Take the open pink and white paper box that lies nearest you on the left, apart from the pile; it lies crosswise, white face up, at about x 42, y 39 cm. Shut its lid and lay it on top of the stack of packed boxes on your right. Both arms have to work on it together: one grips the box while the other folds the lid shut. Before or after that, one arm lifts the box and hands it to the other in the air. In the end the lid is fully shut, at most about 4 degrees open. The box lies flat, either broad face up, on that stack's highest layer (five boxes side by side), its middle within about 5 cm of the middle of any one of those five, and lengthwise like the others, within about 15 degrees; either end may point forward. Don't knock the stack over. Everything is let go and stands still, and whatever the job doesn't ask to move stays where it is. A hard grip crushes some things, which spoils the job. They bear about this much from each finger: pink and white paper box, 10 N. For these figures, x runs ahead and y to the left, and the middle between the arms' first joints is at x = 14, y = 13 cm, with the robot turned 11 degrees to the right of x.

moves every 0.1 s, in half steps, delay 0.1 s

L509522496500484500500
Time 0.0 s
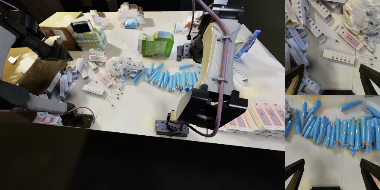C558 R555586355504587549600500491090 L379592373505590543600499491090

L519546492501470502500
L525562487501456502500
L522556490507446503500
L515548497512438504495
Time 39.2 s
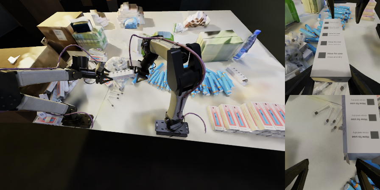C558 R483621358442581487481502598076 L445620365591538516518499402049

R489502502
R511494509498502501500
R532488515498502504500
R536478528496502515500
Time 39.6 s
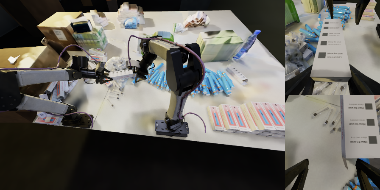C558 R483621359442580488482501598076 L445620365591538516518499402049

R532470536495500525500
R518472536495496528500
R505484521493494524500
R495478525490494531500
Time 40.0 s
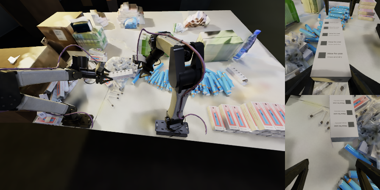C558 R489617365434574491485499599076 L445620365591538516518499402049

R492466534488494540500
R491470533491496533500
R491482516490496521500
R489492495491496511500
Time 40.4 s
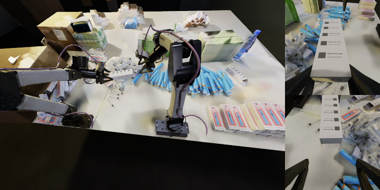C558 R490613371424564489484498599076 L445620365591538516518499402049

R489494495493496507500
R491498497493498505500
R492502498492498503500
R493504500494498502500
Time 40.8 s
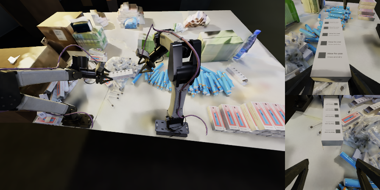C558 R490612370422561487483499599076 L445620365591538516518499402049

R496504501
R496502498
R496500498
hold
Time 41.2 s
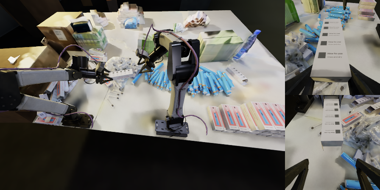C558 R489612370422560486483501598076 L445620365591538516518499402049

hold
hold
hold
R476514497
R451530492499500503500
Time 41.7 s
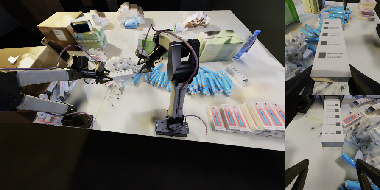C558 R489612370422560485482501598076 L445620365591538516518499402049

R456530492
R451528492
R452518501504504502500
R463512503504506502500
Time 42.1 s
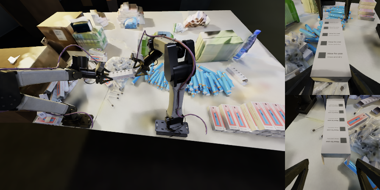C558 R481618368422560482480503598076 L445620365591538516518500402049

R461506500506504501500
R467502501506506501500
R468500500506506501500
R478496500506504501500
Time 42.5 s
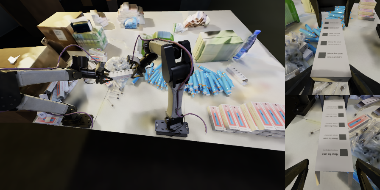C558 R475620367422559481480504598076 L445620365591538516518500402049

R483492504507506500500
R488492503507506500500
R486494500507504500500
R484496499507504500500
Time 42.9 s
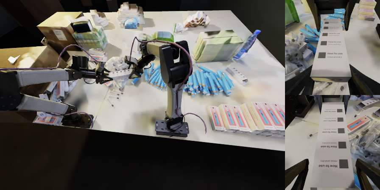C558 R471621367421559482480504598076 L445620365591538516518500402049

R486494500507504500500
R488496501507504500500
R491494501507504500500
R497494502506504498500
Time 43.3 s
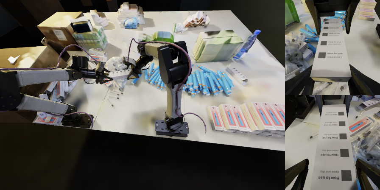C558 R468621366421559481480505598076 L445620365591538516518500402049

R501494502506504498500
R504492502508504497500
R505492504509504499500
R505492504509504499500
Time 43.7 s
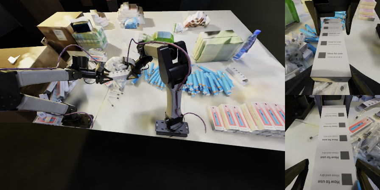C558 R467622366421558481480505598076 L445620365591538516518500402049

R504494502508504497500
R503496505506502498500
R502500503
R501504502
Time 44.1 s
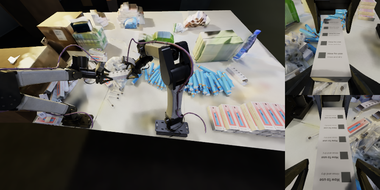C558 R468620366421559484482502598076 L445620365591538516518500402049

R500504500
hold
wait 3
R500502500500500500495
R500502500500500500495
